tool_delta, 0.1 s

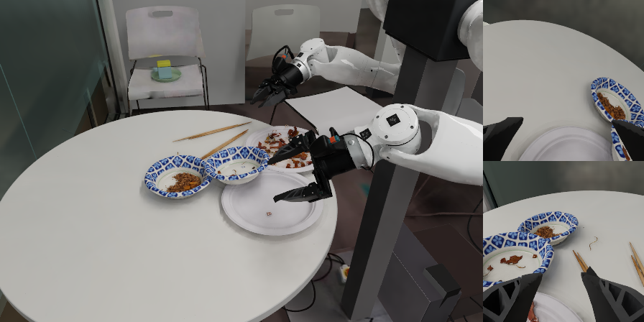R 48 543 1048, -74 37 -57, -55 16 82, 32. L 72 507 635, -87 50 6, -18 -41 90, 72. Camera 687, 0 59 81, 100 0 0

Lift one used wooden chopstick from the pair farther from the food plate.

R480549481492479497495
